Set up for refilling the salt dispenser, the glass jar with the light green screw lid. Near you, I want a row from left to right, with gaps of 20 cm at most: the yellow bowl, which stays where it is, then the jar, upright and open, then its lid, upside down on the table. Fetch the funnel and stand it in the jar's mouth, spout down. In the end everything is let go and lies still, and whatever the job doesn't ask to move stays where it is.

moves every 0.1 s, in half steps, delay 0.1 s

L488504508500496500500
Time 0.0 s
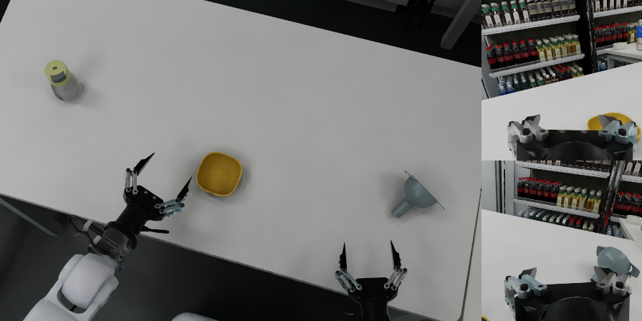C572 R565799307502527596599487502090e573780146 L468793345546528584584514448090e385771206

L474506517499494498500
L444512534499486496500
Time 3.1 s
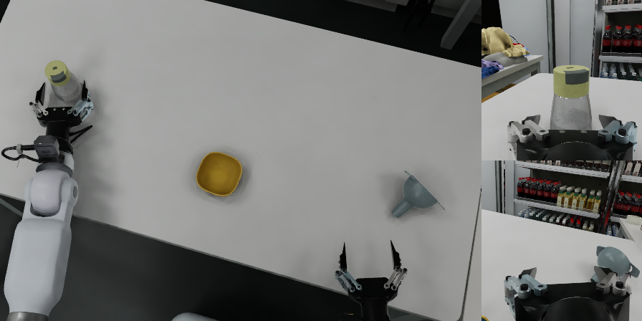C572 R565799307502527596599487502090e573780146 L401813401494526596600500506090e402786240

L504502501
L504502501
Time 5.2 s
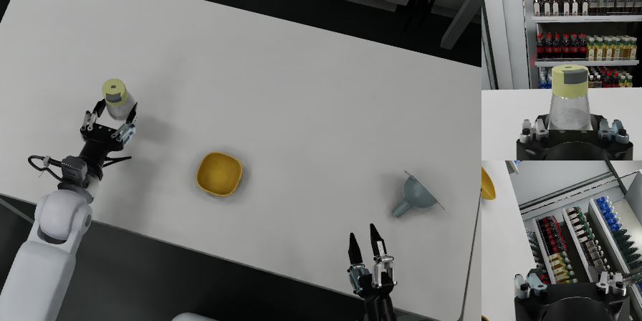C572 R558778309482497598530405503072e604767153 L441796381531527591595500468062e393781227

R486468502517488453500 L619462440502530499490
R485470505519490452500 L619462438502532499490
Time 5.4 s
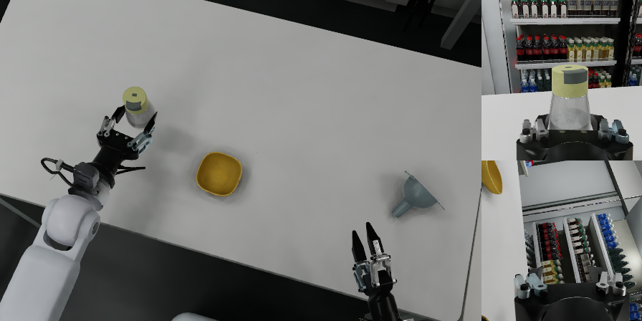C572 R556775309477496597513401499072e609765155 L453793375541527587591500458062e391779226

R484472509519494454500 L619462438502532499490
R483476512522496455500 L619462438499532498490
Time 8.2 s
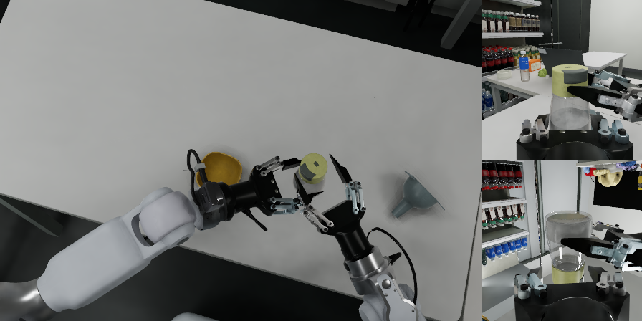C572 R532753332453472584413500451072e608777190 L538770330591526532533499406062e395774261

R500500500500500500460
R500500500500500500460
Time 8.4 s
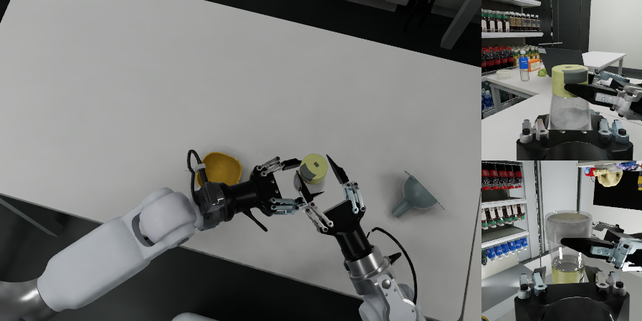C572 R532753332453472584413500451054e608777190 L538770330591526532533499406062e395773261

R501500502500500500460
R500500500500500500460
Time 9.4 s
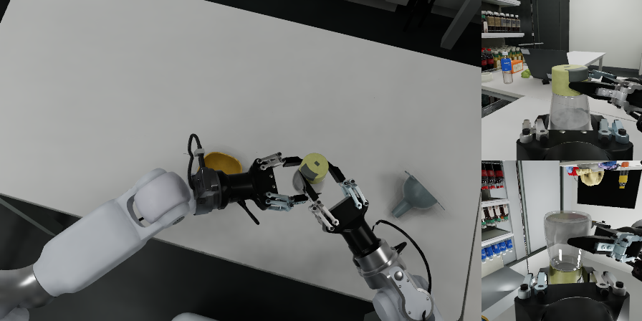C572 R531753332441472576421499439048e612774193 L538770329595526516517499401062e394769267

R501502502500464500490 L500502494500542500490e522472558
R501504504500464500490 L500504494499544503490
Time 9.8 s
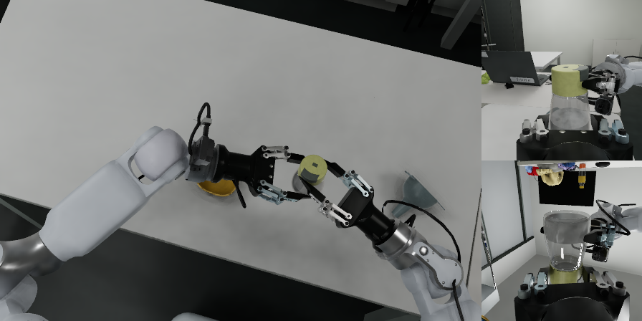C572 R530753330422472556442500419048e615771202 L538770327596526486486500401062e400764279

R505502509498468501490 L500504500498536501490
R505500509498476501490 L501504502498530501490
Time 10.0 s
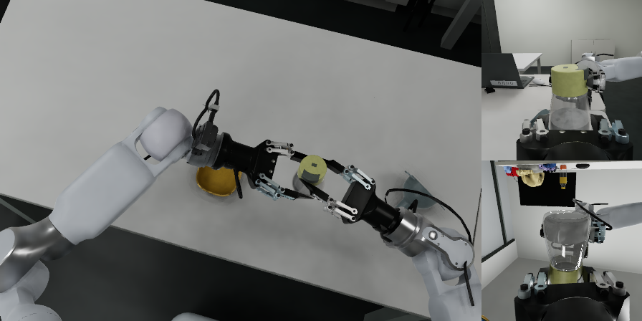C572 R530753329415472545454500411048e614770208 L538770327593526472471500404062e405762284

R507500510500480500490 L501504504500524500490
R506498506500490500490 L500506500500514500490
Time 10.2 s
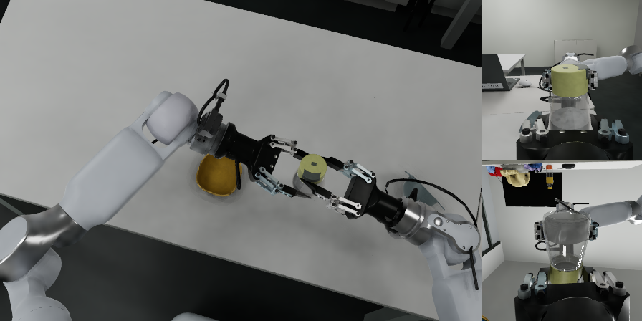C572 R530753330411473537462500408048e614770213 L538770326589526463462500408062e409761288

R505494511 L499508504
R504492505 L497510499e494486506
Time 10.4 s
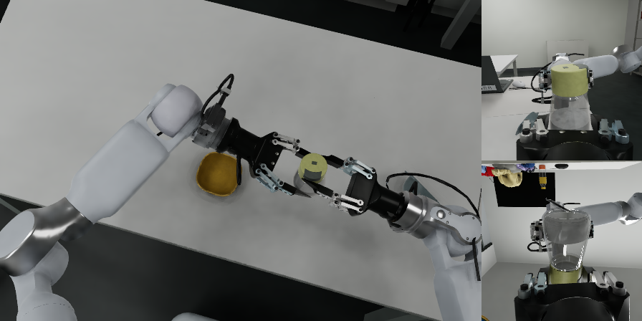C572 R530753330410473534465500406048e613769216 L538770327588526460458500409062e412760290

R505488503 L499510498e492484507
R505490503 L499508498
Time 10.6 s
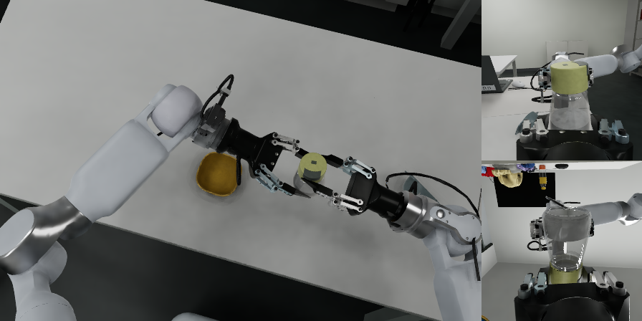C572 R529753330410473534465500406048e613769216 L538771327588525460458500409062e411759291

R505492503 L499506498
R505494503
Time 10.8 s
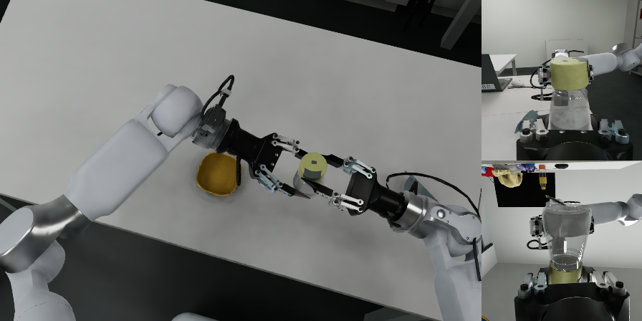C572 R530752330410473534465500406048e613769216 L538772327588526459458500409062e411759291

R505494503
R505496503
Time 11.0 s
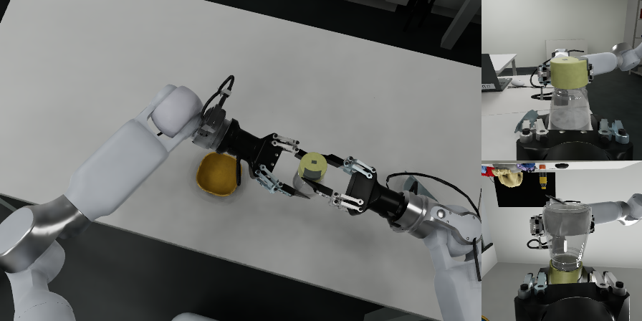C572 R530752330410473534465500406048e613769216 L538772327588526459458500409062e411759291

R503498503
R503498503
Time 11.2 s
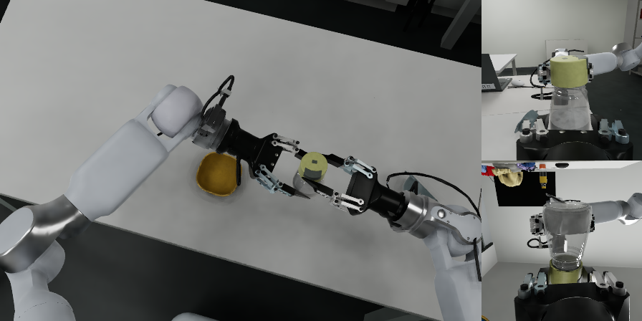C572 R530751330410472535464500407048e614769216 L538772327588526459458500409062e411759291

hold
hold
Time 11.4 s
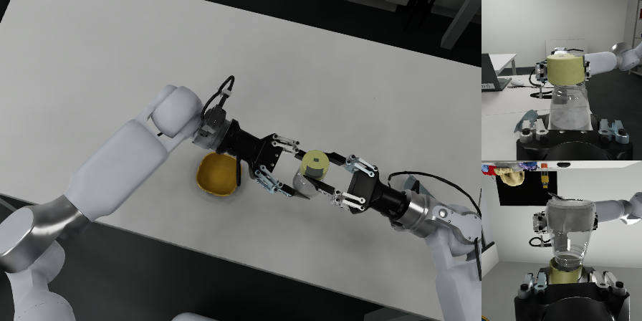C572 R530751331410472535464500407048e614769216 L538772326588526459458500409062e411759291

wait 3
R501498497498500501490 L501506502
R506492498496500501490 L501512502
R521488493481508506490 L499522503501492502490
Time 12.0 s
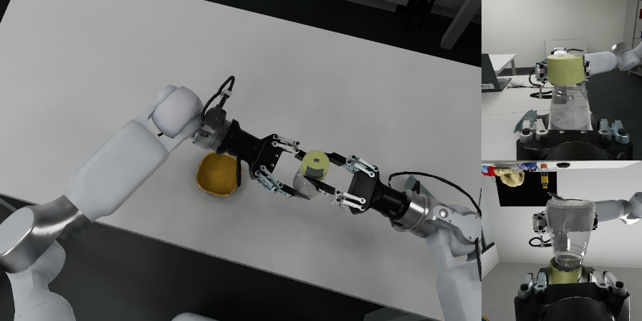C572 R531751331410473535464499407048e614768215 L538772326588525459458500409062e411759291

R535486491468516510490 L495530506501484502490
R545498482449520518490 L492530507500476500490
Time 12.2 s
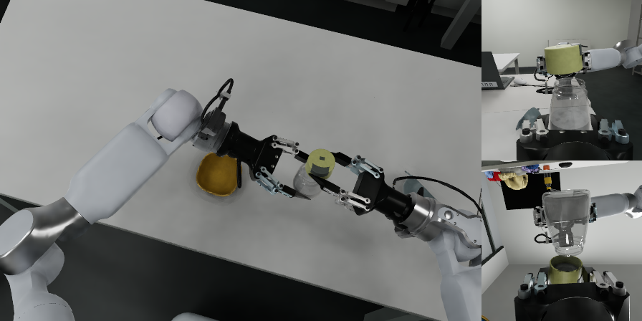C572 R534750331413474542460489409048e616767211 L538775327589526463461500408062e409760289

R548506479435524527490 L492528507500468500490
R541520477430520537490 L490526503500466500490
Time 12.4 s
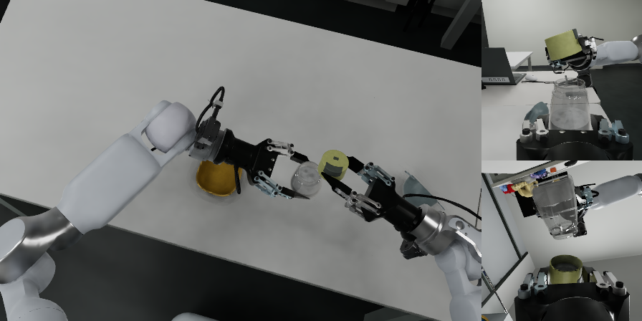C572 R540750330420477555454466418048e620765203 L537778329593526472472499404062e405761285

R531524480431516547490 L492522500500466500490
R525536486433516553490 L492520502500464500490
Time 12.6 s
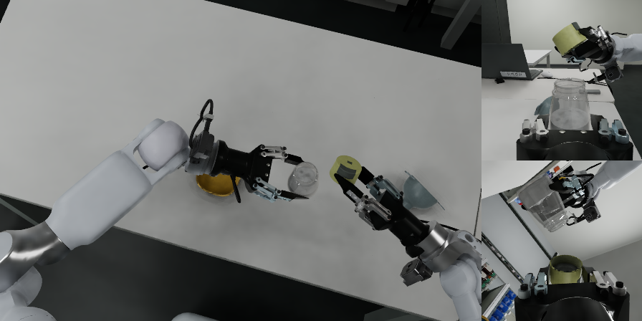C572 R545752329427481566456439434048e622763194 L536781330595526485485499401062e399763280

R522538489433516554490 L492520500500464500490
R520540490434514556490 L491522499500464500490
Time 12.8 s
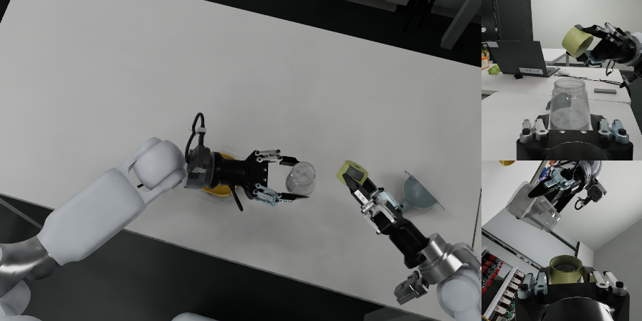C572 R549756329436486575467417456048e622763188 L535783331596526499499499400062e395764274

R522536491434514556490 L492522500502464499490
R520540492434514556490 L492520500502466499490
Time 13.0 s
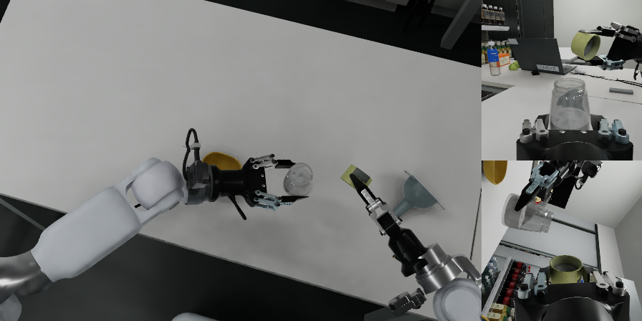C572 R551761328443493582485403481048e621763183 L534786332596526512513499401062e392765269

R517540493438516557490 L492520502500466500490
R509550495444520563490 L493520504500464500490
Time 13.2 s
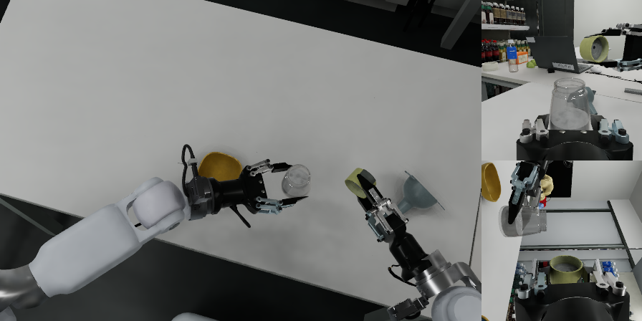C572 R554765328448501586506400505048e621763180 L533789333593526525526499403062e390767264

R501556497450522568490 L494522502502464499490
R492570500456526573490 L494520500502464499490
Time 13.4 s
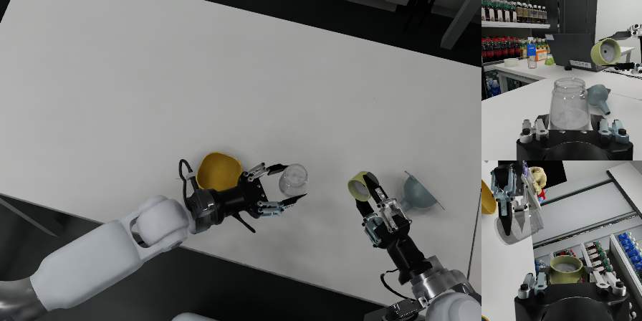C572 R556771328455507589531408523048e618765178 L532791335589527538539500408062e390769260

R490572503460530573490 L494520502499464498490
R488578502458530574490 L494518502499464498490
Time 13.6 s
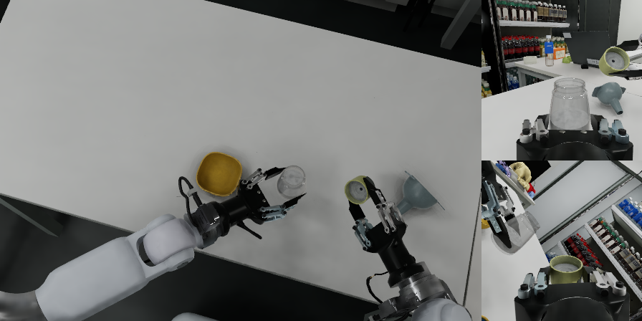C572 R555778328462510592557425532048e613771176 L531794336582527550552500415062e391773255

R492576502458532574490 L492522502500464500490
R492574502461530571490 L494522502500464500490
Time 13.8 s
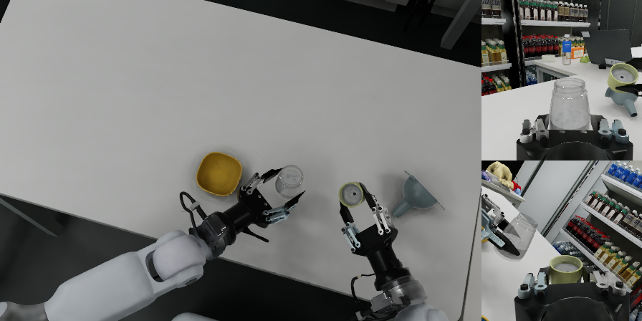C572 R554786329469515594579449535048e604778174 L530796337575526561564500423062e394777251

R490574503465528568490 L496524501499464498490
R497574503474522550490 L496526501499468498490
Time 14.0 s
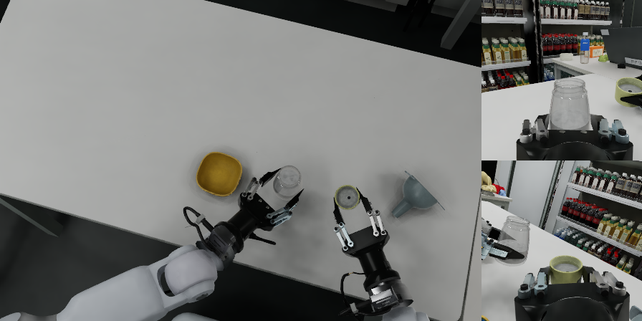C572 R553794329474521594592476531048e595783172 L529798338565526571574500432062e399782247

R496574501482516535490 L496532501500472500490
R502572499489510518490 L496538501501482502490
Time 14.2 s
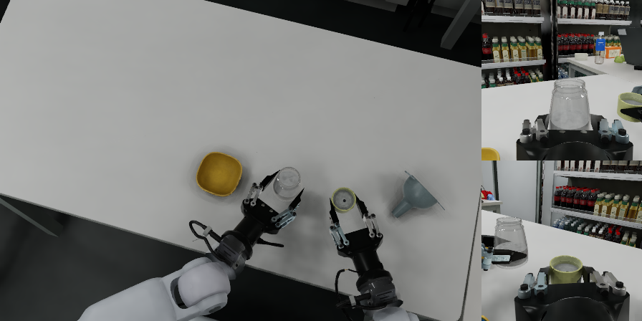C572 R553801329477525594597494526048e588787171 L528801338557526578581499441062e404786243

R500566500495504506490 L499544498500490500490
R500552500 L496544501
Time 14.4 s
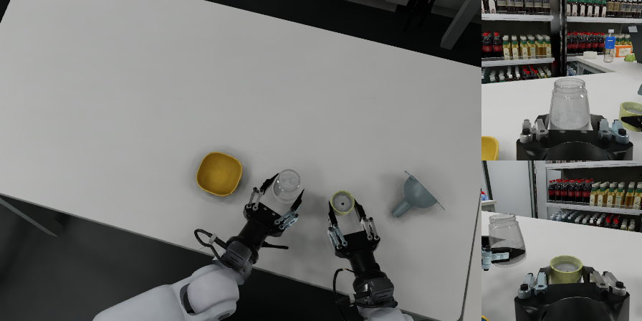C572 R553808330478527594597500523048e584789171 L528804338553526581584499446062e407788241

R495538497 L499542498
R495520497 L499530498
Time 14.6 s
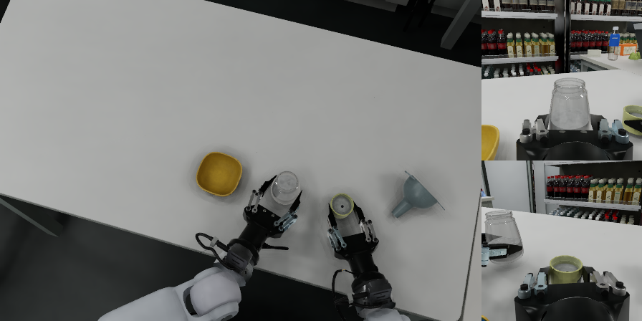C572 R554813330479527594598500522048e583789171 L528809339551526582585499447062e408789240

R495512497 L499522498
R494506500 L502514499
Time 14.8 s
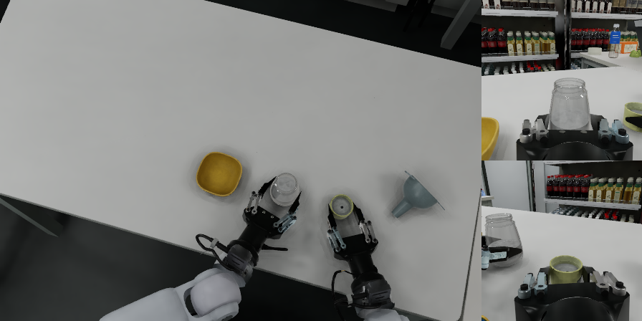C572 R554814330479527594598500522048e583789171 L528811339551526582585499447062e408789240

R493506498 L502510499
R495506497 L501504497
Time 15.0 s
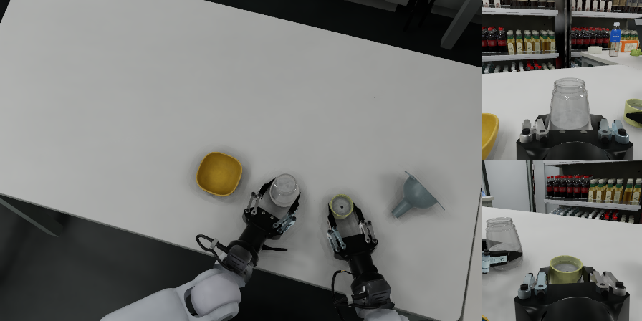C572 R554814330479527594598500522048e583789171 L528813339551526582585499447062e408789239

R495506497
R495506497
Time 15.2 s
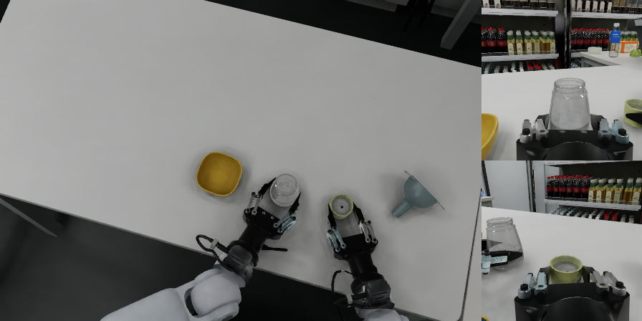C572 R554814330479527594598500522048e583789171 L528813339551526582585499447062e409790239

R495506497
R495506497
R497504499
R497504499
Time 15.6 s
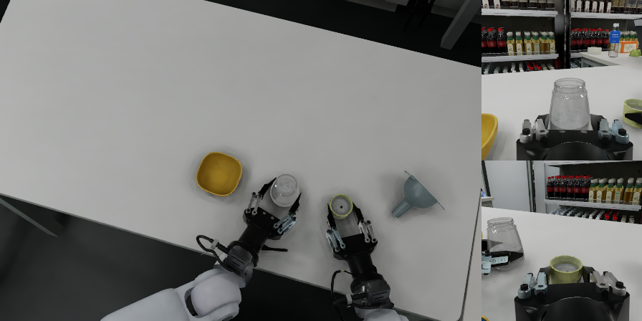C572 R553814330479527594598500522048e583789171 L528813338551526582585499447062e409790239

R497504499
R497504499498500501514 L500502500500500500521
R497504499498500501514 L500502500500500500521
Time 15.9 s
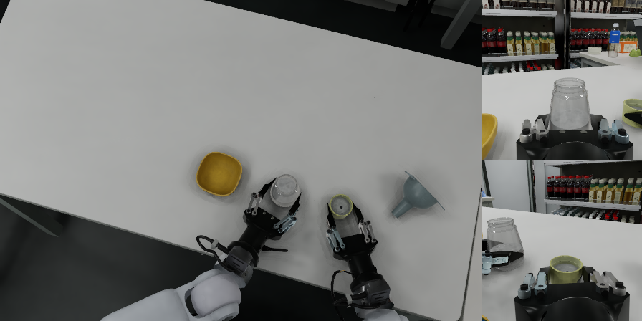C572 R553814330479527594598500522048e583789171 L528813338551526582585499447062e409790239

R497504499498500501512 L500500500500500500519
R503492503 L500498500500500500506
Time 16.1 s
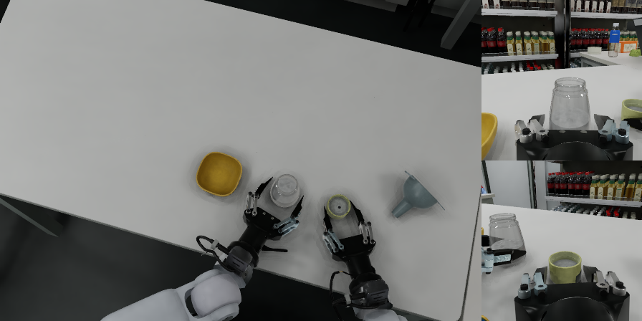C572 R553816329478528593597500523059e583789171 L528813338551526582585499447079e409790239

R503492503
R503492501
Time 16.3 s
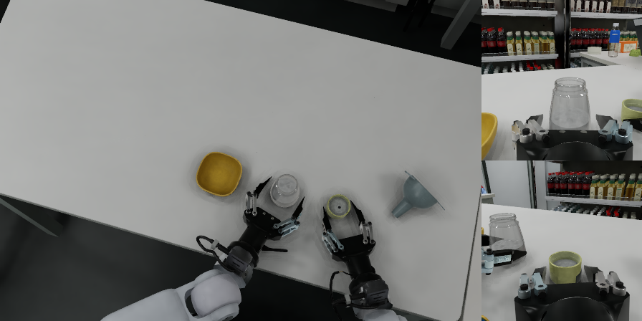C572 R553816329478528593597500523060e583789171 L528813338551526582585499447082e409790239

R503494501
R503486497 L495496491
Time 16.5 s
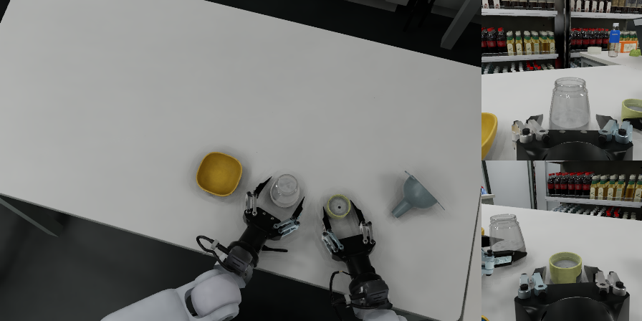C572 R553816329478528593597500523060e583789171 L528813338551526582585499447082e408790239

R505480490 L488494483
R512462479499498498500 L472484463500502500500
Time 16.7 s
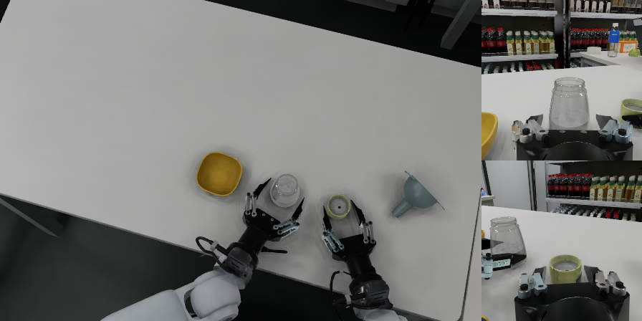C572 R553814329478528594597501523060e583789170 L527813337551526582585499447082e407789239

R521452473 L461474449500506500500
R542440472496494489500 L445458440500514500500
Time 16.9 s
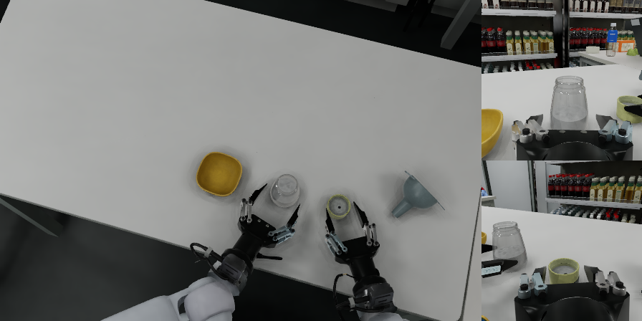C572 R554810327478528593597500523060e585787168 L524812333552526581584500446082e403787237

R558440471492490480500 L434444435500522500500
R588438479489486472500 L430438442502526499500
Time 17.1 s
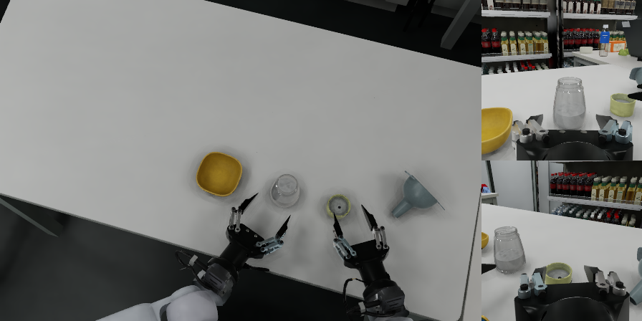C572 R559805324477532592597496526060e591784166 L518808326557527577580499441082e393780235

R602446483485482467500 L434436449502528499500
R618458488484482463500 L449452466502520499500
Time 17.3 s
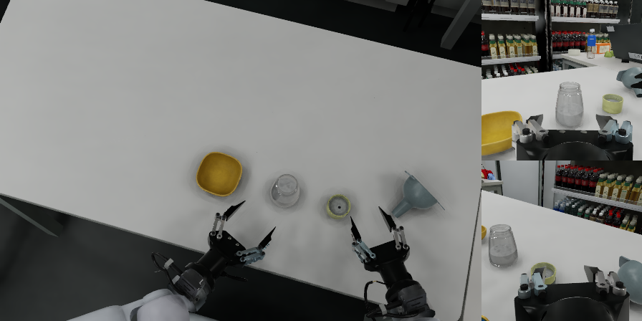C572 R567800321475539588594488532060e601777166 L511802320565527571574499433082e381768236

R618466488484480463500e617390520 L470466478502512499500e456432505
R622488487482480464500e605382520 L488486487500506500500
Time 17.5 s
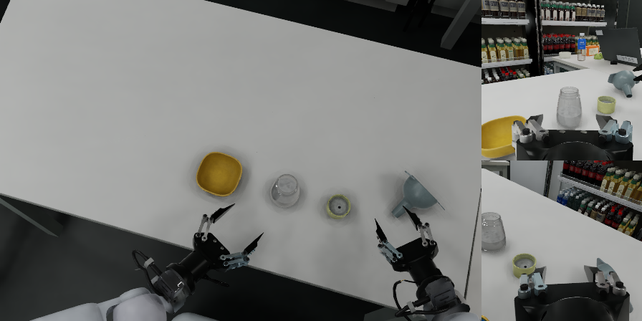C572 R578796319473548584589479540060e612768168 L506798317569526567570500428082e373759237

R628504487482482462500 L496492499
R615514487483484466500 L501496502
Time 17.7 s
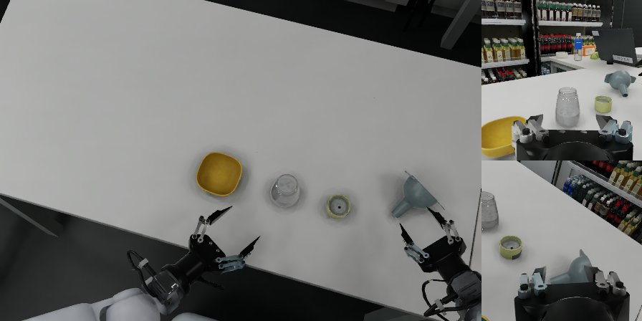C572 R591795318474556578582470549060e623756170 L505797316570526566568500427082e372756237

R603518489484486469500 L501496502
R573516492489490478500 L499496503
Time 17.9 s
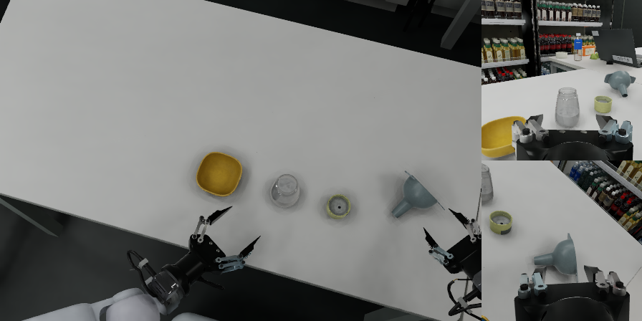C572 R601797316476564573575464556060e628748172 L505797316570526566568500427082e372756237

R551510495493494485500 L499496503
R524508495496498493500
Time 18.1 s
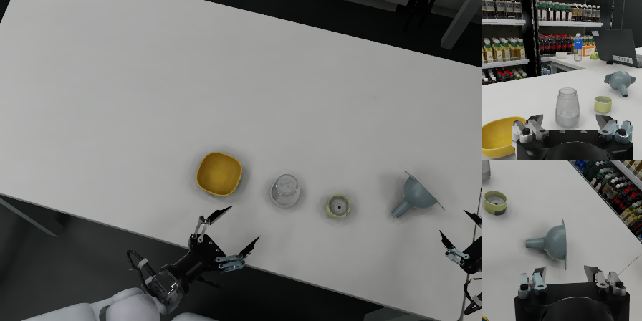C572 R608798316479568570570461559060e630744173 L505797316570526566568500427082e372756237

R512504498
hold
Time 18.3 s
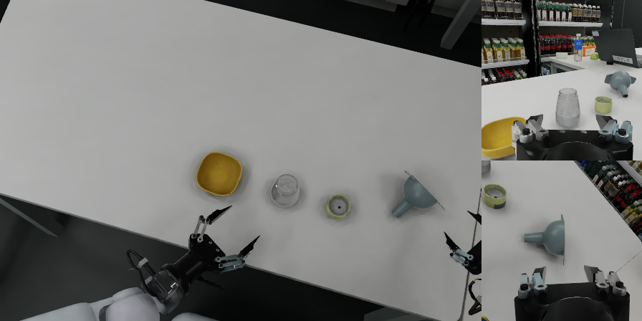C572 R610798315479569570569460560060e631743173 L505797316570526566568500427082e372756237

hold
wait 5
R497508509500500500476
